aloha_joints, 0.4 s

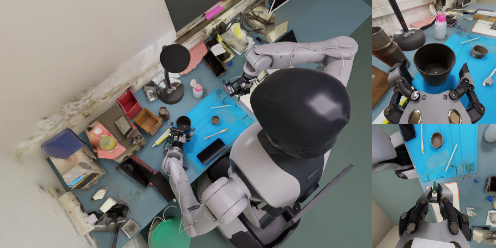R joints 14 -25 -17 -116 5 -27 70, 305 -196 200, -15 31 -94, 95 -21 -22, 12. L joints 91 -65 -72 -84 86 -34 20, 388 118 62, 61 -77 -18, -79 -62 0, 121. Camera 113 308 1296, 21 -16 -96, -62 -78 -1
[1.591, -1.138, -1.262, -1.457, 1.495, -0.601, 0.348, 1.00, 0.252, -0.429, -0.295, -2.030, 0.082, -0.467, 1.216, 0.10]

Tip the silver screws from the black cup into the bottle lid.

[1.562, -1.160, -1.245, -1.422, 1.509, -0.593, 0.353, 1.00, 0.252, -0.429, -0.295, -2.030, 0.082, -0.467, 1.216, 0.00]
